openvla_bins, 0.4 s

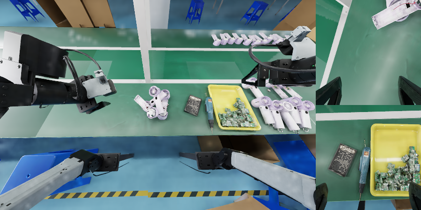R 363 -89 315, 0 -4 100, 100 0 0, 98. L -219 -38 357, 18 -6 98, 38 92 -2, 69. Camera 545, 2 -46 -89

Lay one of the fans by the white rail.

128 128 128 128 128 128 255 154 139 136 135 134 187 176
